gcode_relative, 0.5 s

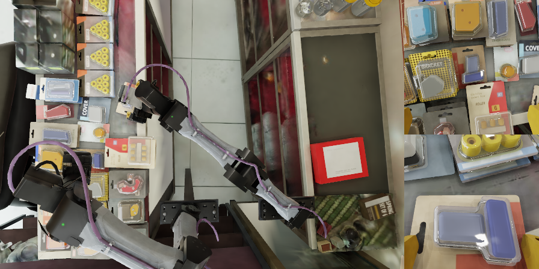R 401 368 84, 24 69 -68, 95 -31 3, 85. L 170 487 287, 12 40 -91, 99 -14 7, 92. Camera 273 188 974, 1 -6 -100, -1 -100 6

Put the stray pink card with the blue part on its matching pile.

T1 G91 G1 X20.0 Y-113.7 Z70.0 A-5.8 B1.0 C-11.1 S85.6
T2 G91 G1 X127.4 Y-43.5 Z-63.4 A-8.9 B2.8 C-8.3 S92.5
